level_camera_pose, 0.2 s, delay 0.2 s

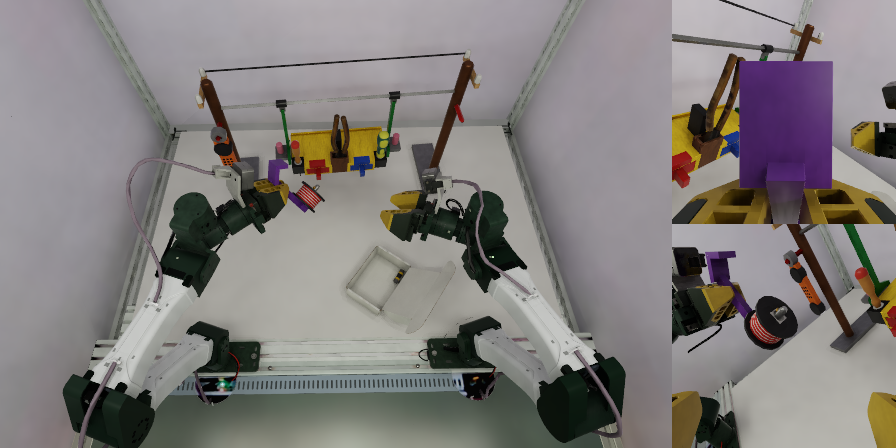R 106 652 410, -92 6 39, 36 54 77, 82. L -118 615 435, 78 1 63, 59 -32 -74, 12. Camera 950, -1 87 50, 100 1 0
R526663353408506539536554577082 L470654359578501563559468426012

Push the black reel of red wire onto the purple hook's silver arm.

R540669356418510556555538574074 L466652367562510578577473442000
